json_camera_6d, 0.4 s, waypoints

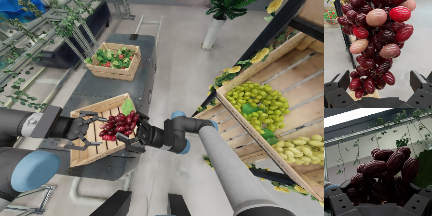R -129 59 295, -79 -42 -46, 1 -75 66, 54. L -245 98 380, 82 25 51, 0 90 -44, 85. Camera 763, 0 -44 -90
{"right": {"position": [-0.129, 0.059, 0.295], "rotation": [0.617, -0.517, -0.593, 0.011, -0.748, 0.663], "gripper": 0.054}, "left": {"position": [-0.245, 0.098, 0.380], "rotation": [0.566, -0.368, -0.737, 0.004, 0.896, -0.444], "gripper": 0.085}}

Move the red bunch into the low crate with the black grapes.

{"right": {"position": [-0.129, 0.059, 0.295], "rotation": [0.616, -0.518, -0.593, 0.010, -0.748, 0.664], "gripper": 0.016}, "left": {"position": [-0.271, 0.088, 0.360], "rotation": [0.564, -0.361, -0.743, 0.004, 0.900, -0.435], "gripper": 0.085}}
